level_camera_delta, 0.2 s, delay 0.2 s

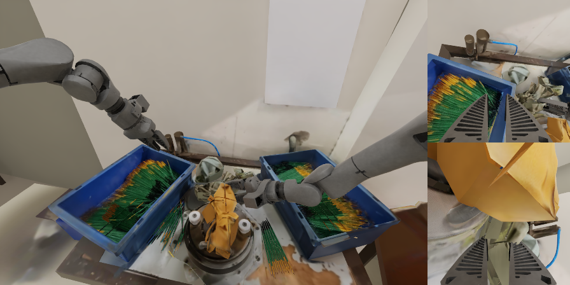R 63 577 525, -71 53 46, -30 -83 47, 47. L -200 383 575, 31 85 41, 95 -25 -20, 35. Base. Camera 636, 1 53 85, 100 -2 0

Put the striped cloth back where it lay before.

R503506495499499499459 L500500500500500500501 B500500500
